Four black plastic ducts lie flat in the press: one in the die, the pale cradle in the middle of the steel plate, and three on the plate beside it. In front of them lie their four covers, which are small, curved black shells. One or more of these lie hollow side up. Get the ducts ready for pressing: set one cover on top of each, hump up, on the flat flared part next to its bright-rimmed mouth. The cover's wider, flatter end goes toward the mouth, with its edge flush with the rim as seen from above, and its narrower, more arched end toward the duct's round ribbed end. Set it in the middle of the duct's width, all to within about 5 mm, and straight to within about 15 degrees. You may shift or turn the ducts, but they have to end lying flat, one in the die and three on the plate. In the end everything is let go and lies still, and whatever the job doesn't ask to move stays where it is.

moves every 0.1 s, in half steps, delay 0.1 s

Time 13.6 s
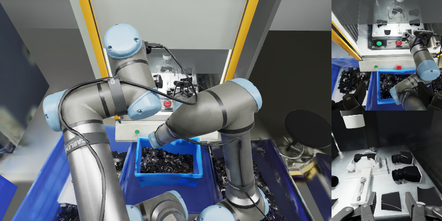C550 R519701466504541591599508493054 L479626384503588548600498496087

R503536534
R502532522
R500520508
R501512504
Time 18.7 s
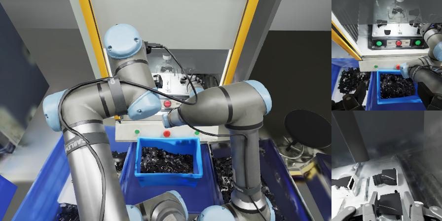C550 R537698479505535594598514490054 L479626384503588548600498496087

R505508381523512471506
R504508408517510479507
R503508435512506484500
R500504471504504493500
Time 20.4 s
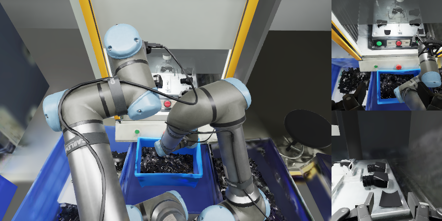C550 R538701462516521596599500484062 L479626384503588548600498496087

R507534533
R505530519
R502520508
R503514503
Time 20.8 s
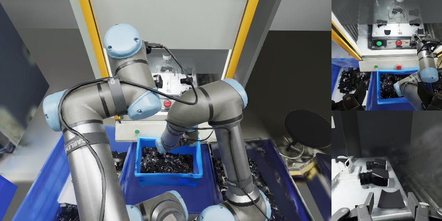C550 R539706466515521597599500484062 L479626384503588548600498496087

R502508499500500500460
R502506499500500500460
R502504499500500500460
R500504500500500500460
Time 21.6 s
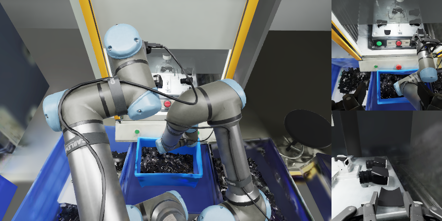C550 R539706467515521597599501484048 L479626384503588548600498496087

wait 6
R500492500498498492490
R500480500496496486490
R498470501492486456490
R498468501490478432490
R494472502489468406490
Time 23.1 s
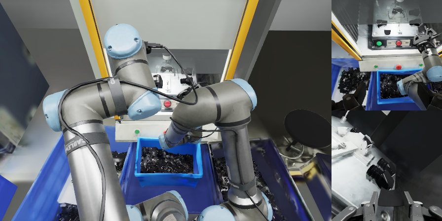C550 R537700467502522598561422516048 L479626384503588548600498496087

R486488504498452393490
R486492504504450391490
R486494504508450392490
R488498503513448395490
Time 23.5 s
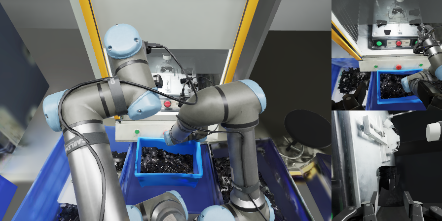C550 R535699468487525596490403524048 L479626384503588548600498496087

R488500503516448396490
R488502503518448398490
R486506504519446395490
R488510503522448397490
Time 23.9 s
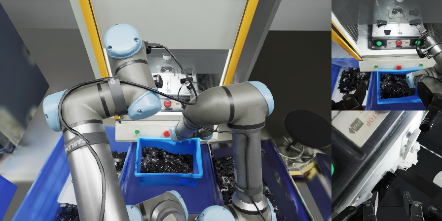C550 R533699468474528592434425505048 L479626384503588548600498496087

R490510501526448398490
R492512500527454408490
R496516499528458418490
R496522501518474445490
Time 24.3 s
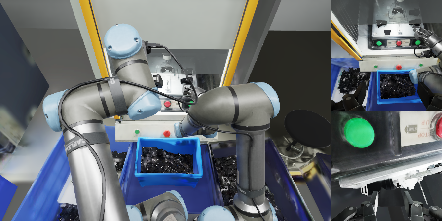C550 R531702469464534587407485468048 L479626384503588548600498496087

R499526502512484468490
R499522502505494488490
R499518502503496495490
R500510500502500499514
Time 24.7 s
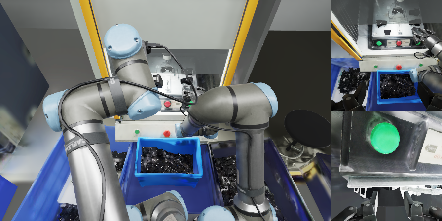C550 R530706469463534586408500460048 L479626384503588548600498496087

R500504500500500500511
R500502500500500500511
R498502501498500501506
hold
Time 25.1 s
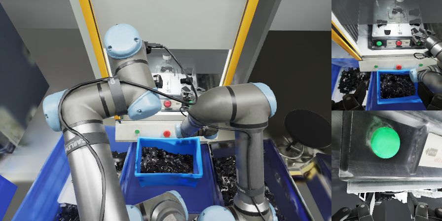C550 R530706469463534586408500460059 L479626384503588548600498496087

hold
hold
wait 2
R502486493499502504500
R507476486498506509500
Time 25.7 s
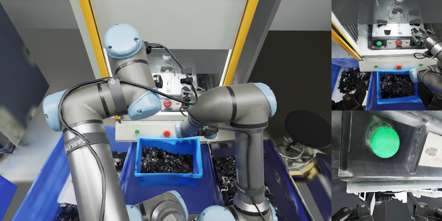C550 R530706469463534586408499461058 L479626384503588548600498496087

R504468491487524537500
R499468502479540562500
R492468508478558587500
R493472506482568594500
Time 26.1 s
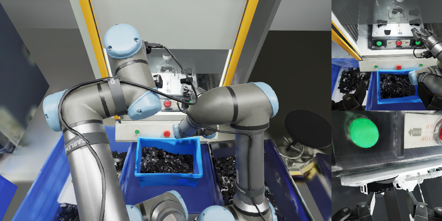C550 R531699469471532590408466483058 L479626384503588548600498496087

R493478504491576598500
R494484502498578594500
R494490500504580590500
R495496497504582590500
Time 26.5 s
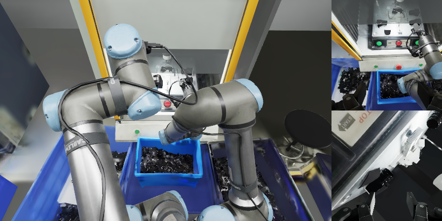C550 R529695469501525597446419522058 L479626384503588548600498496087

R493498498510582591500
R493494498518582590500
R493498498530580587500
R495502497533574578500
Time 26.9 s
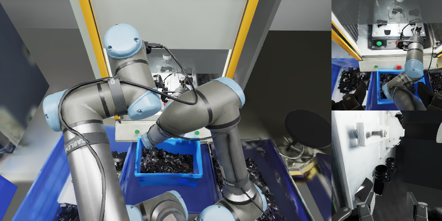C550 R528695469531527591504404527058 L479626384503588548600498496087

R497502497527552553500
R498506499529548546500
R498502499523534531500
R496502499529542538500
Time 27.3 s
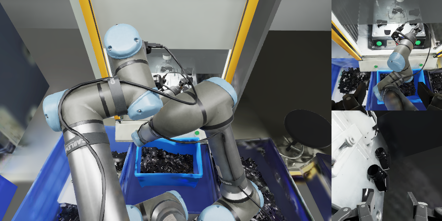C550 R528695468555525579547412495058 L479626384503588548600498496087

R498506499522534529500
R496504499529542538500
R497502497529538531500
R496504499533540537500
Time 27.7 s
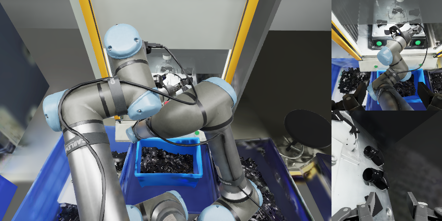C550 R527696468568526569560426470058 L479626384503588548600498496087

R497502497532540533500
R496504499535542538500
R499502496534538532500
R496508499542544540500
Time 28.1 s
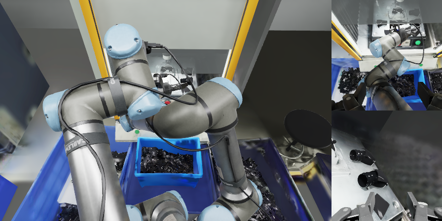C550 R526697468578529556562449440058 L479626384503588548600498496087

R499506496533536530500
R498510499547544537500
R499516496556546537500
R499514498554542533500
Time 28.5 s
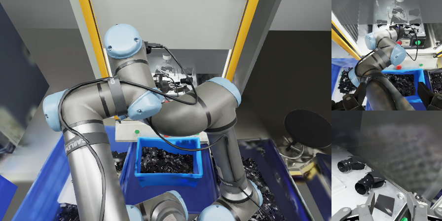C550 R525698467584533543550484415058 L479626384503588548600498496087

R501512498539530521500
R502508499517514508500
R500506500507506504500
R502506499
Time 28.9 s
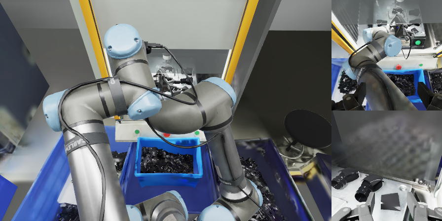C550 R525699467586534538540504408058 L479626384503588548600498496087

R502504499
hold
hold
R509508504
R516514506
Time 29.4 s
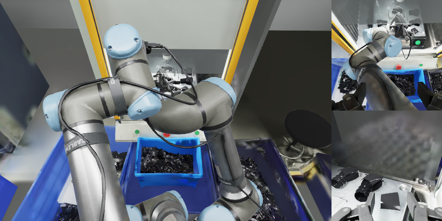C550 R525699467586534538540504408058 L479626384503588548600498496087

R531528514
R538536519
R533538516500498500500
R521532509
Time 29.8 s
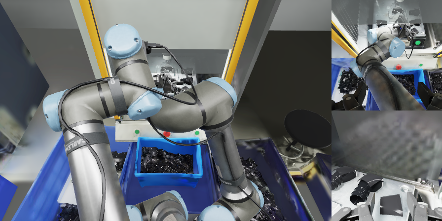C550 R531704470586534539540504408058 L479626384503588548600498496087

R507520502
R504514501
R500506500499500498460
R500506500499500498460
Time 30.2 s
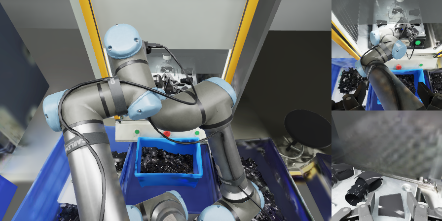C550 R532707470585534539540504409058 L479626384503588548600498496087

R500502500499500498460
R500502500500500500460
R500502500500500500460
R500502500500500500460
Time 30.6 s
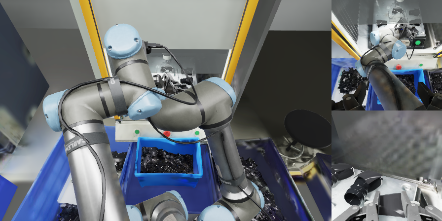C550 R532707470586534539540504409040 L479626384503588548600498496087

R500502500498500501460
R498486501498498501490
R499470502500496500490
R490448515502478501490
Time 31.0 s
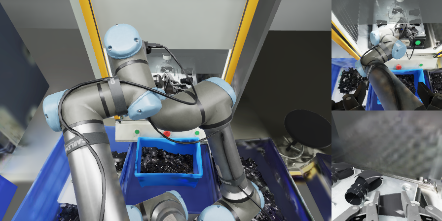C550 R532705471585534540541503409040 L479626384503588548600498496087

R486444518504468501490
R482438524503458503490
R484442519504464501490
R480460526502456506490
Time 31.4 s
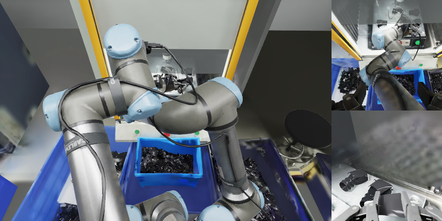C550 R529695475573535558560506421040 L479626384503588548600498496087

R481472528505450503490
R485482523504458501490
R477480531506442500490
R478480527504448501490
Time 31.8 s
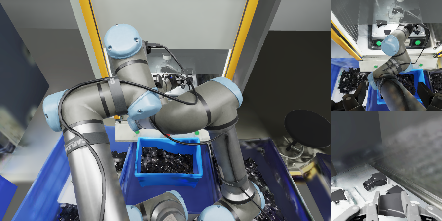C550 R526691479554534577580509441040 L479626384503588548600498496087

R468484542509422502490
R461494546509414504490
R466498544509418504490
R475500530505442503490
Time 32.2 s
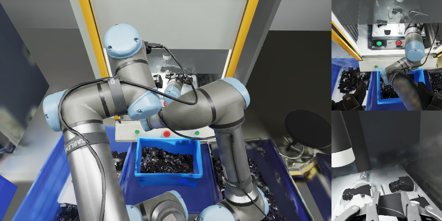C550 R519690487506530595599513490040 L479626384503588548600498496087

R489498513502474501490
R497498505500490500490
hold
hold
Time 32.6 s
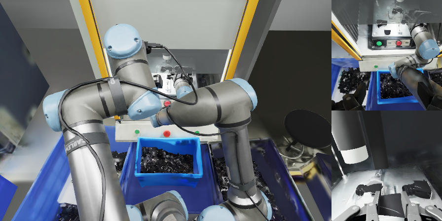C550 R518690489496530595599513501040 L479626384503588548600498496087

R500494500
R500494500
R500496500
hold
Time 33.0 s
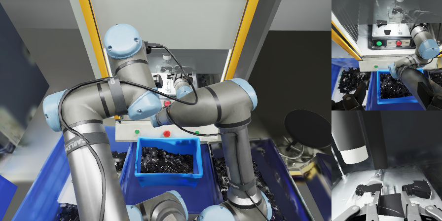C550 R518690489496530595599513500040 L479626384503588548600498496087

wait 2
R493500512
R485500523
R470502550500498500490
R459506565
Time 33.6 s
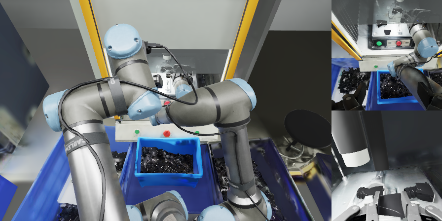C550 R516689492496529596599513501040 L479626384503588548600498496087

R451506579500496500490
R450508578
R464518557496496499490
R476530533491498498490
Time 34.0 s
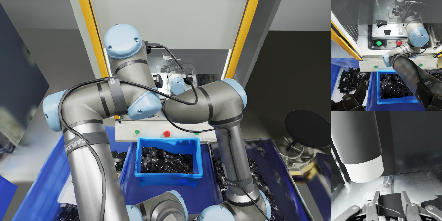C550 R508689505494529595599513502040 L479626384503588548600498496087

R492534510491498498490
R499530504494500500490
R500520500496500501514
R502512499498500501509
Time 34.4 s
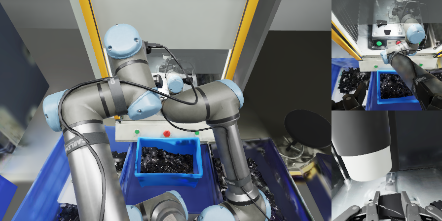C550 R506694508493533594599513503040 L479626384503588548600498496087

R502506499498500501509
R502506499499500498505
R502506499
hold
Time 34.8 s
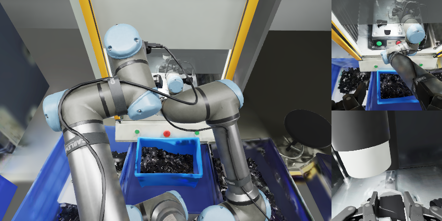C550 R506694508493534594599513502049 L479626384503588548600498496087

R500506500
R500504500
hold
hold
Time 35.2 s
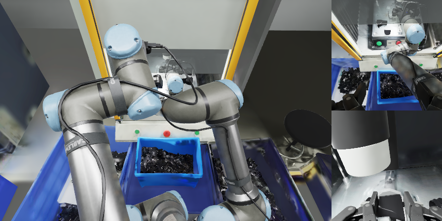C550 R506695507493534594599513502049 L479626384503588548600498496087

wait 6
R497486497506500500500
R496472493515500502500
R475470455516504498500
R456484423513506494500
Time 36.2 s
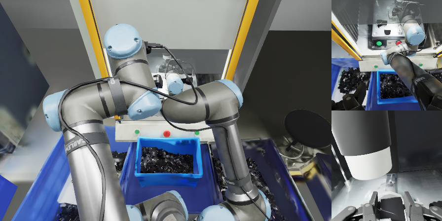C550 R505691506494528596599513503049 L479626384503588548600498496087

R437494389508508490508
R435492383510508489508
R434500377508510490512
R434506379508510490505
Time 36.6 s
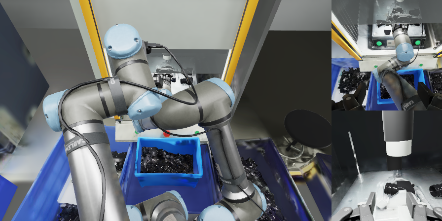C550 R495691487500524597600507499056 L479626384503588548600498496087

R442528391502508491505
R447544402498506492500
R463544433495504495500
R473534453495504497500
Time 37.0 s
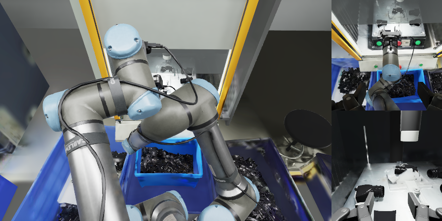C550 R484698466506523597600501493061 L479626384503588548600498496087

R488518480
R494506491
hold
hold
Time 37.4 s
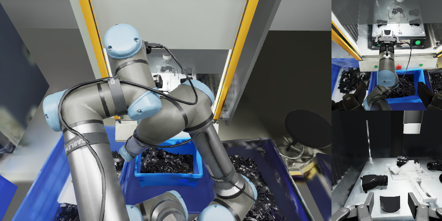C550 R482700464507524597600500492061 L479626384503588548600498496087

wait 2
R500506508
R502512516
R502524531
R503532541500498500500
R501532535
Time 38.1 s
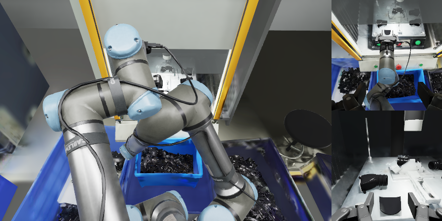C550 R482703469507524597600500493061 L479626384503588548600498496087

R502528522
R500518508
R501512504
R500504500500500500460
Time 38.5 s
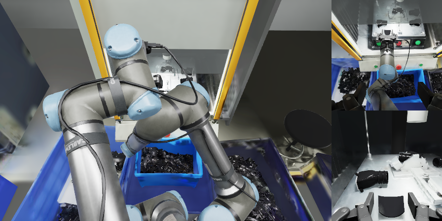C550 R483707471507525597600500493061 L479626384503588548600498496087

R500502500500500500460
R500502500500500500460
R500502500500500500460
R500500500500500500460
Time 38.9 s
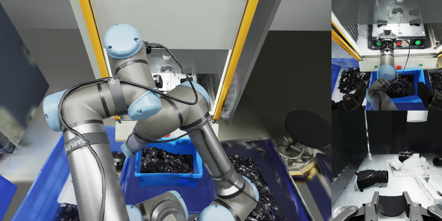C550 R483707471507524597600500493044 L479626384503588548600498496087

R500500500500500500460
R500500500500500500460
R500490500500498494490
R500478500499494488490
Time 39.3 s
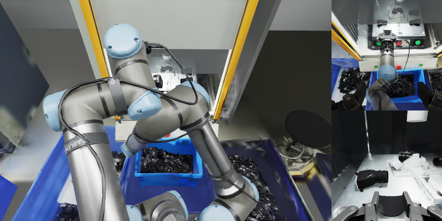C550 R483707471507524597600499493044 L479626384503588548600498496087

R500468500497482459490
R500466500497472435490
R496472499500456409490
R494474500504448401490
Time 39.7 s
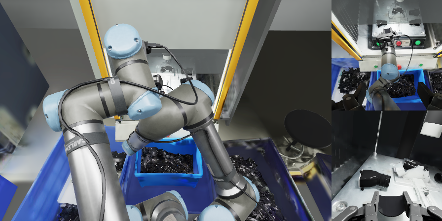C550 R482702471500525597593464509044 L479626384503588548600498496087

R494478500510440400490
R494482500513436403490
R494486500514432405490
R494488500516432407490
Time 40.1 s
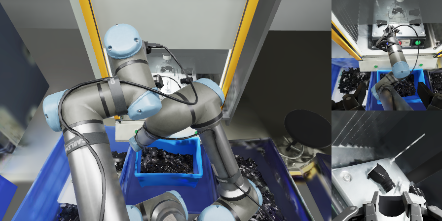C550 R481700471476526594544417534044 L479626384503588548600498496087

R493490498521432407490
R493492498526430410490
R492492500535428414490
R492494500540426417490
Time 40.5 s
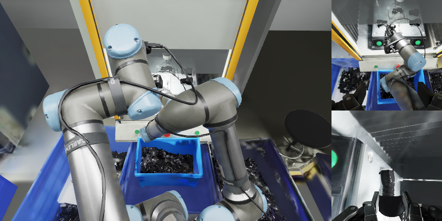C550 R479699471454533582477406525044 L479626384503588548600498496087

R492498500545424422490
R493502498548422425490
R496500499552422430490
R495506497554422430490
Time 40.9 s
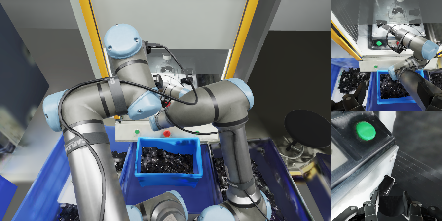C550 R478700471434539565434429476044 L479626384503588548600498496087

R495510497556424431490
R495512497561424434490
R498514499560432445490
R500516500558440453490
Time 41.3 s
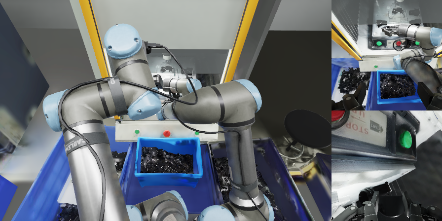C550 R477702470426548547438476425044 L479626384503588548600498496087

R500522500540460471490
R498524501524476483490
R498524501509492495490
R498518501
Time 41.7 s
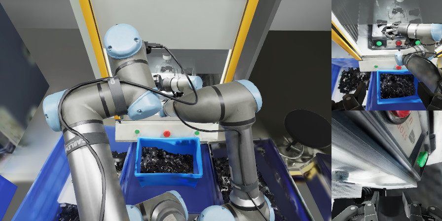C550 R477706470424550542452500412044 L479626384503588548600498496087

R499510502502500499514
R500504500500500500511
R500500500500500500511
R500498500500500500506
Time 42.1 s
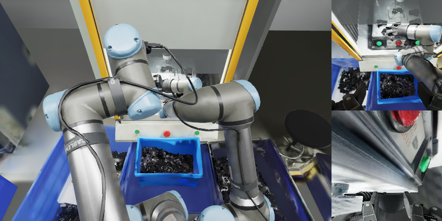C550 R477708471424550542452500412052 L479626384503588548600498496087

R500500500
hold
hold
hold
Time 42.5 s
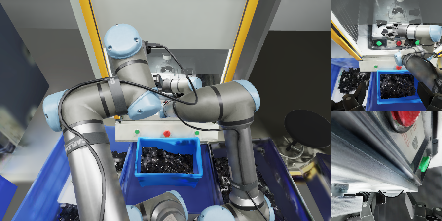C550 R477708471424550542452500412055 L479626384503588548600498496087

R505486497497504503500
R512476492493506506500
R507464494470530520500
R498462501451552532500
R488464503435576551500
